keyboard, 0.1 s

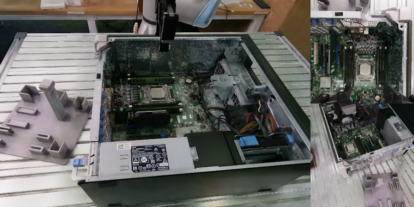R 35 281 435, -1 100 0, -11 0 99, 60. Camera 505, 5 77 64, 100 -7 0

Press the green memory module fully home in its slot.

esc
